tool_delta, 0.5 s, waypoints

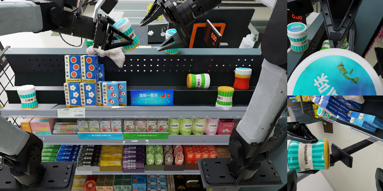R 30 283 534, -82 56 -10, 56 83 0, 91. L -45 282 520, 94 32 14, 20 -15 -97, 49. Camera 551, 1 70 71, 100 -1 0

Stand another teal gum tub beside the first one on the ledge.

R484572465469515497493 L497484512503493501490
